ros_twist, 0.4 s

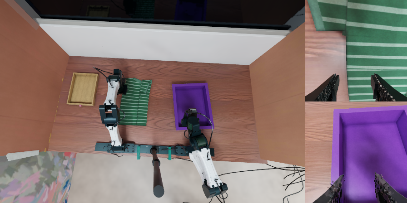R 252 -211 198, 75 2 -66, 3 -100 0, 37. L 424 279 77, -2 -1 -100, -5 -100 1, 38. Camera 73 19 1164, 26 1 -97, 4 -100 0

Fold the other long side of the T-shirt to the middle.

right_twist: {linear: {x: 0.000, y: 0.000, z: 0.000}, angular: {x: 0.00, y: 0.00, z: 0.00}}
right_gripper: {position: 0.038}
left_twist: {linear: {x: 0.006, y: 0.011, z: -0.058}, angular: {x: -0.01, y: -0.02, z: -0.02}}
left_gripper: {position: 0.038}
